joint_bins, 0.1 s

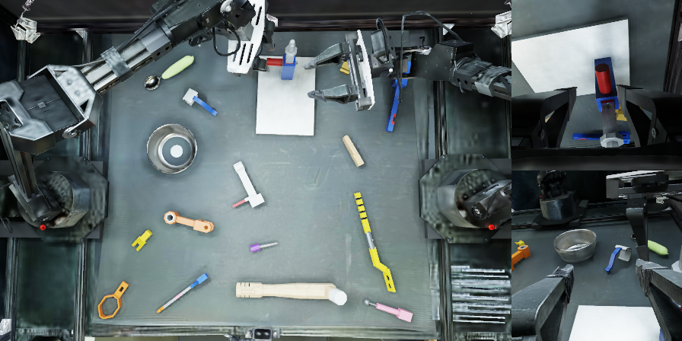R joints -60 14 40 108 76 -140, 233 -99 178, -14 99 -2, 99 14 -9, 49. L joints 38 34 -27 -15 69 -126, 300 -14 125, -5 -32 -94, 98 -22 3, 40. Camera 1 -7 855, 8 2 -100, 0 -100 -2

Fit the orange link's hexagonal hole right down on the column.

134 130 120 119 128 141 201 130 119 138 127 128 144 164
